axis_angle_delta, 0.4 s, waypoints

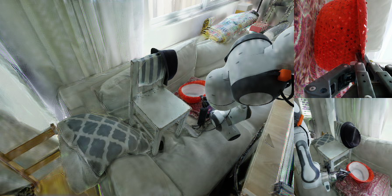R 507 -187 178, 81 -58 -5, 4 -4 100, 6. Camera 269 573 884, 52 -51 -69, -74 -67 -7

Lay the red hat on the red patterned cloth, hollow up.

position: 0.0 0.0 -0.2; rotation: 0.21 0.32 0.92 0.2; gripper: 0.0
